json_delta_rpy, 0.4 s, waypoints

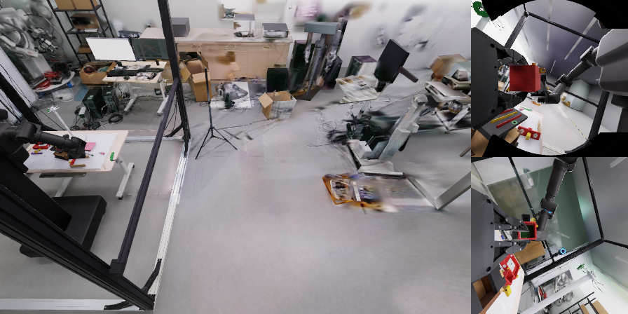R 323 -2 251, 30 93 23, 90 -19 -40, 23. L 326 47 258, -14 -97 19, -40 -12 -91, 59. Camera -1253 -1711 1713, 67 -1 -74, -2 -100 0

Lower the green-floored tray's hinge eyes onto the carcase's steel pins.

{"right": {"position": {"x": -0.8, "y": 0.9, "z": 0.0}, "rotation": {"roll": -0.6, "pitch": 0.4, "yaw": 0.3}, "grip": 0.22}, "left": {"position": {"x": -3.8, "y": -3.2, "z": 8.4}, "rotation": {"roll": -3.0, "pitch": 2.6, "yaw": 1.6}, "grip": 0.16}}
